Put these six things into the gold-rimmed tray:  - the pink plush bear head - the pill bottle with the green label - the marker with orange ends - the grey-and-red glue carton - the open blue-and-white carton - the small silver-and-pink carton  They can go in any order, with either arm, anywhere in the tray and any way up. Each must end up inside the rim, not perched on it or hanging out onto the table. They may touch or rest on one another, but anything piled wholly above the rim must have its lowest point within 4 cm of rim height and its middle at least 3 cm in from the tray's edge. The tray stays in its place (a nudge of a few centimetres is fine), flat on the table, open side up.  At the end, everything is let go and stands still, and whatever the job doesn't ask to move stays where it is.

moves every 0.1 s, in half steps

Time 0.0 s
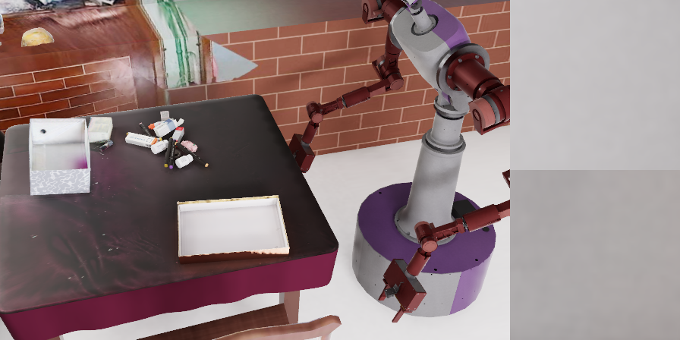C538 R543933797467594490472500596092e649831834 L619934608467594491468498595092e726824636 E500542

L497484495
R498502508 L490466493
R496500507 L484430483501506498500
R498500506 L483400474499508496500
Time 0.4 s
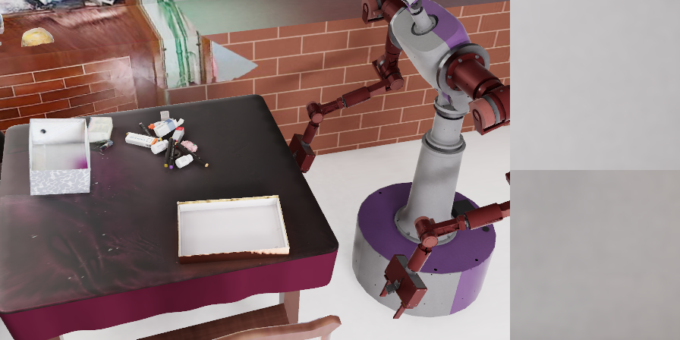C538 R543933797467594490472500596092e649831834 L619924605470595492470498595092e727824632 E500542

R499502504 L478380468499508496500
L478370464500510494500
L476368461500510494500
L476370463500510494500
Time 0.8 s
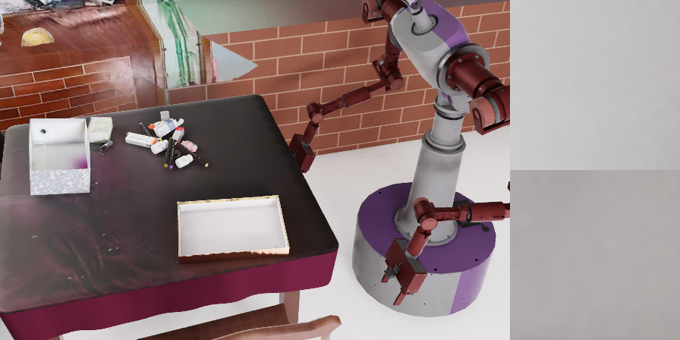C538 R543933797467594490472500596092e649831834 L615897598475597495477499597092e723824620 E500542

L476368463499512491500
L476366461499514491500
L474366461500514492500
L474366461500514492500
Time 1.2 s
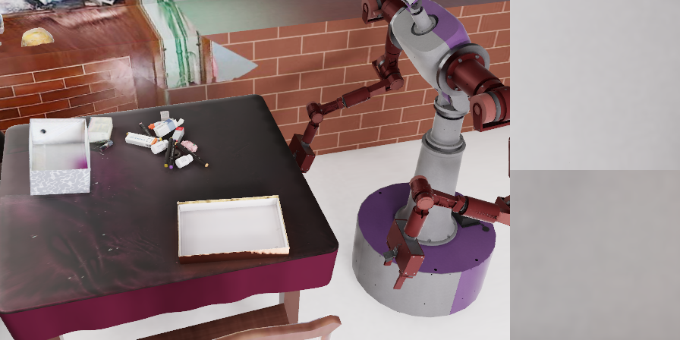C538 R543933797467594490472500596092e649831834 L612869590483599498487500599092e708826604 E500542

L474368461499514491468
L472368460499512491468
L472364460499512491490
L473366460499512491500
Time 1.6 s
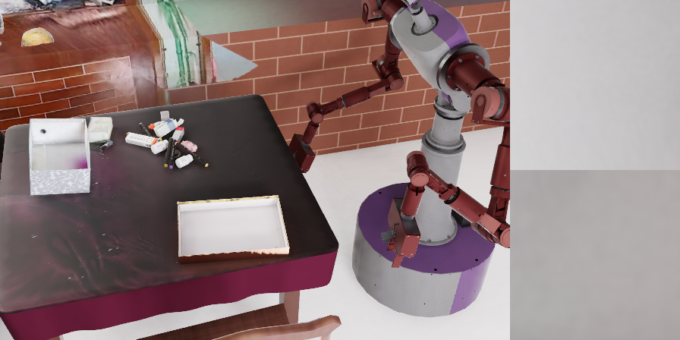C538 R543933797467594490471500596092e649831834 L607840582491600500497500600059e683822588 E500542

L461372463498512493500
L446376465500512494500e380422413
L411402475500510494500e384410420
L386428484498508493500
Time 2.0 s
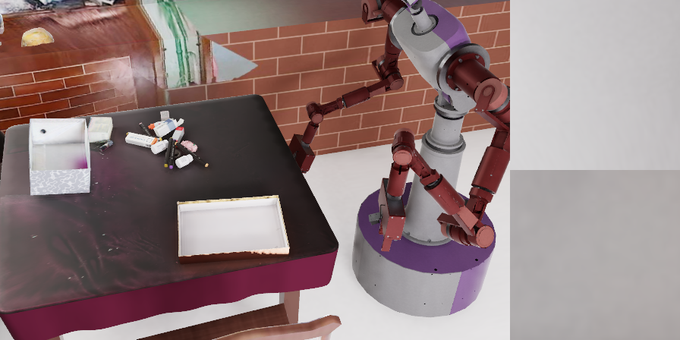C538 R543933797467594490471500596092e649831834 L594818575498600501504499600059e658809573 E500542

L381464499497506495500
L382490507499506497500e424438481
L417500505e460446473
L451500502498502499500
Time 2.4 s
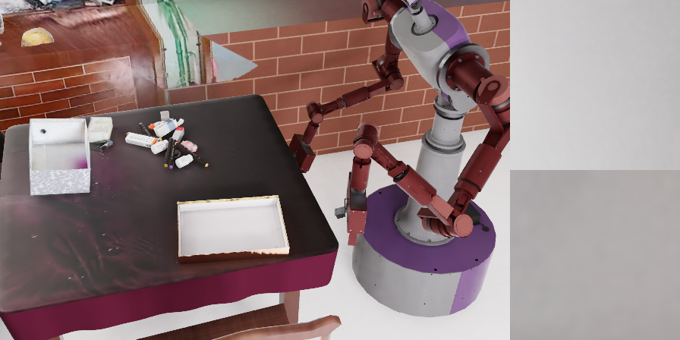C538 R543933797467594490472500596092e649831834 L573815576500600502509498600059e642798570 E500542

L477502499
L494500500e500490492
Le505492491
hold
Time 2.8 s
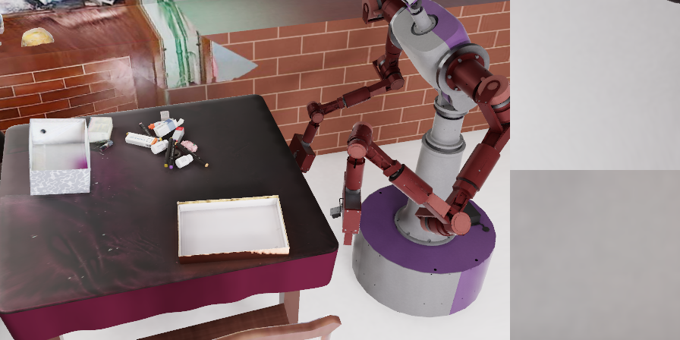C538 R543933798467594490472500596092e649831834 L571815577501600502510498599059e640796570 E500542

hold
hold
B504497494
B508495489
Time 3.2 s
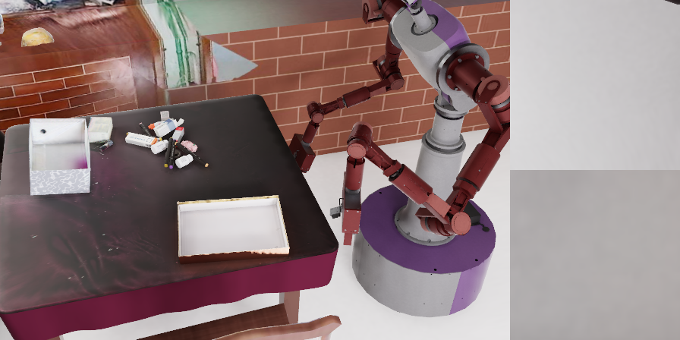C538 R543933798467594490472500596092e649831834 L571815577501600501510498600059e640796569 E500542

B513492485
B516490483
B517489482
B517489481
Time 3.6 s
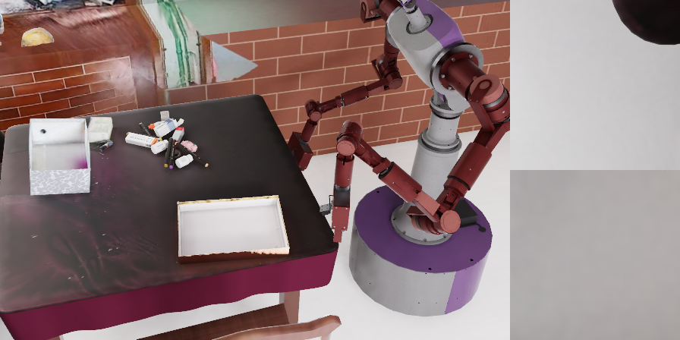C538 R541933802467594491474500597092e648831836 L563815581501600501512499599059e632796571 E500542

B517489481
B517489481
B517489481
B517489481
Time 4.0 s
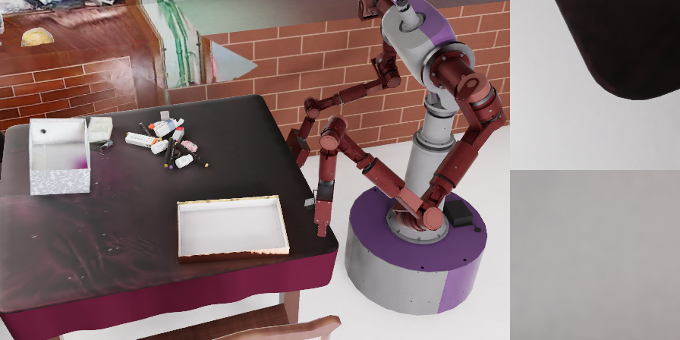C538 R539933809466594492478500598092e647831838 L552815586501600501516499599059e622796575 E500542

B517489481
B517489482
B518489482
B518489481
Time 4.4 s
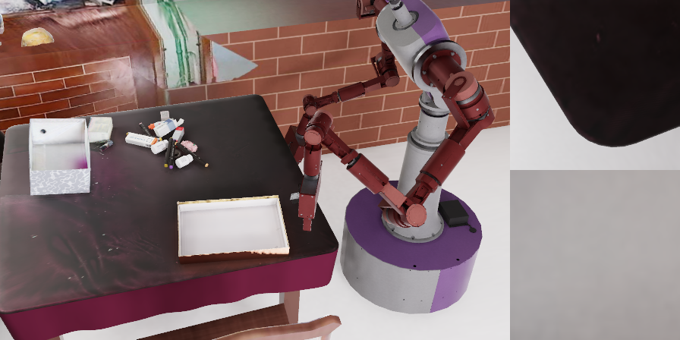C538 R537933815466594494481500598092e646831841 L543815592501600501519499598059e611796578 E500542

B518489481
B517489481
B517489481
B517489482
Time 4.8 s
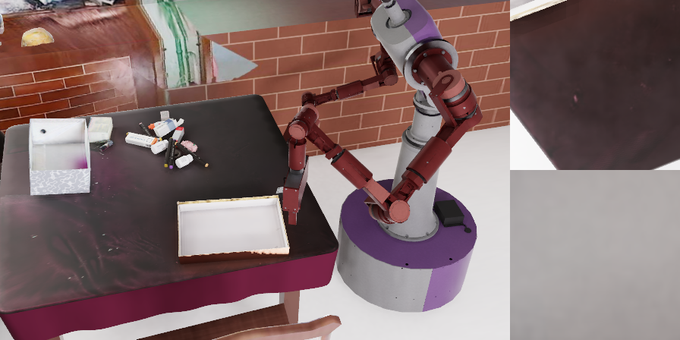C538 R535933822466594495485500599092e645831843 L533815599501600501523499597059e601796582 E500542

B517489482
B517489482
B517489481
B518489481
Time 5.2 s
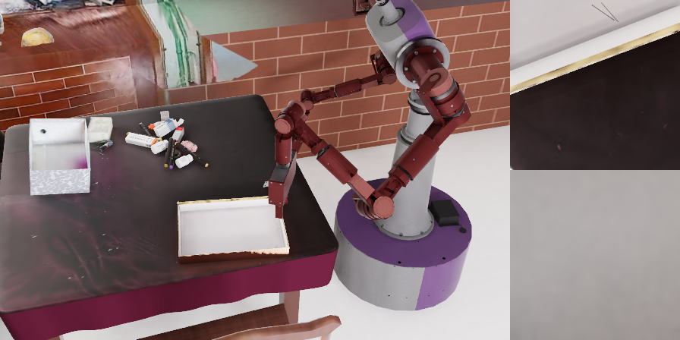C538 R534933828466594496489500599092e644831846 L523815606501600501526499596059e591796587 E500542

B518489481
B518489481
B517489481
B517489481
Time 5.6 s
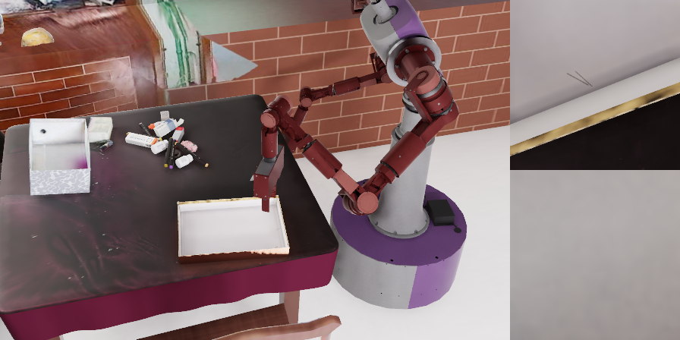C538 R532933835466594497492500600092e644831849 L514815613501600501530499595059e581796591 E500542

B517489481
B517489481
B518489482
B518489482
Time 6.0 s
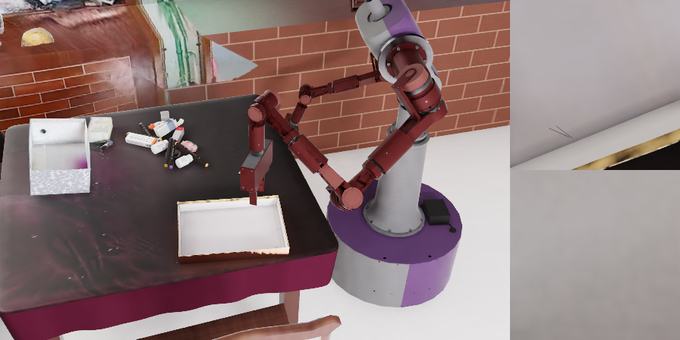C538 R532933841465594498495500600092e643831851 L506815619501600501533499594059e572796596 E500542

B518489481
B518489481
B518489481
B517490481
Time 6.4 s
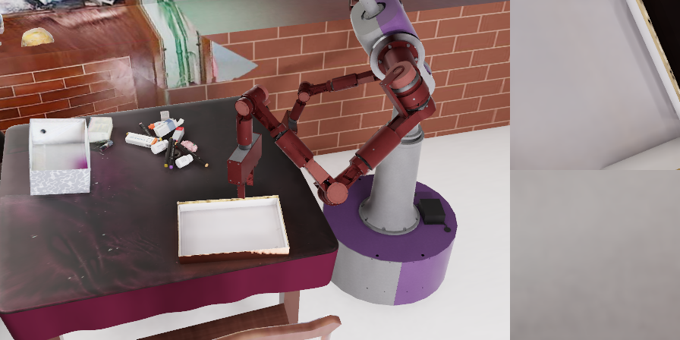C538 R531933848465594500499500600092e643831854 L496815628501600501537499593059e561796602 E500542

B517490481
B517490481
B517489482
B518489482
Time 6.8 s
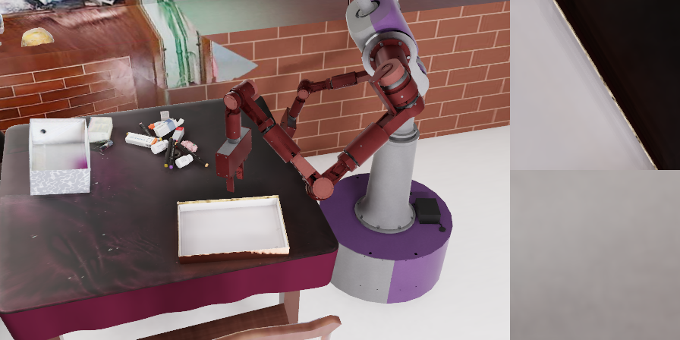C538 R530933855465594501503500600092e642831857 L488815636501600501540499592059e552796608 E500542

B518489482
B518489481
B518489481
B518489481
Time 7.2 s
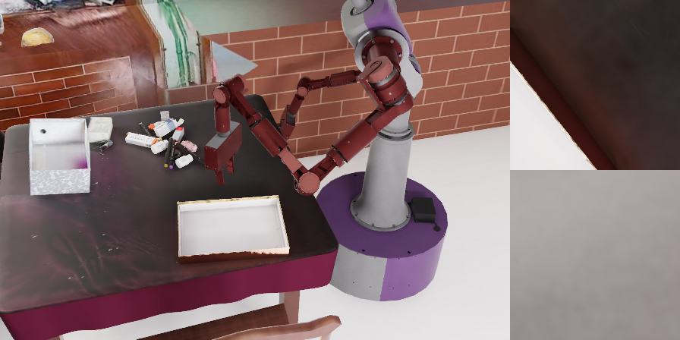C538 R530933862466594502507500600092e642831859 L480815645501600501543499590059e543796614 E500542

B518489481
B517490481
B517490481
B517490481
